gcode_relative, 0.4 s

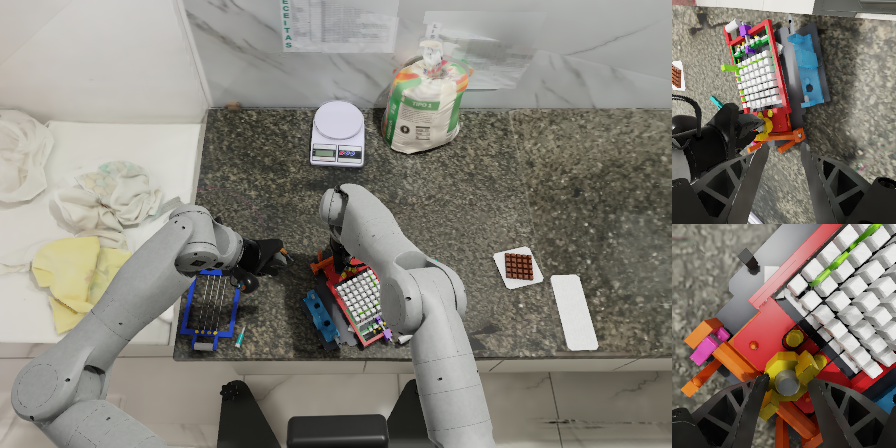R 531 -42 55, -1 -1 -100, -97 25 0, 33. L 444 106 212, 13 -54 -83, -20 81 -55, 30. Camera 8 12 1236, 47 -2 -88, -2 -100 2

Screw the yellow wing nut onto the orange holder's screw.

T1 G91 G1 X0.0 Y0.4 Z-0.3 A0.2 B-0.1 C-41.2 S20.3
T2 G91 G1 X0.0 Y0.0 Z0.0 A0.0 B0.0 C0.0 S31.2
